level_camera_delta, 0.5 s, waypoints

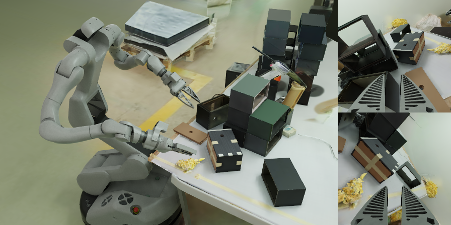R 106 1106 1282, 91 42 5, 36 -70 -61, 37. L 147 1095 1691, 72 50 -49, -69 39 -61, 40. Camera 1264, 0 56 83, 100 0 0

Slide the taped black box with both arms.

R561496482477481503484 L532501472520515493484
